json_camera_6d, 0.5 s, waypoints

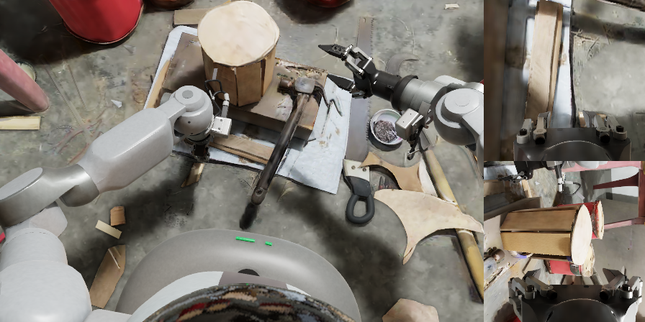R 173 -206 963, -72 -44 54, -33 -47 -82, 95. L -87 -30 1236, 7 24 97, -20 95 -23, 50. Camera 1265, 0 -24 -97
{"right": {"position": [0.173, -0.206, 0.963], "rotation": [-0.609, 0.770, -0.190, -0.332, -0.465, -0.821], "gripper": 0.095}, "left": {"position": [-0.087, -0.030, 1.236], "rotation": [0.978, 0.177, -0.112, -0.198, 0.954, -0.227], "gripper": 0.050}}

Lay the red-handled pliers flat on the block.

{"right": {"position": [0.173, -0.206, 0.963], "rotation": [-0.609, 0.770, -0.191, -0.332, -0.465, -0.821], "gripper": 0.096}, "left": {"position": [-0.277, 0.028, 1.238], "rotation": [0.972, -0.143, -0.187, 0.097, 0.967, -0.236], "gripper": 0.051}}
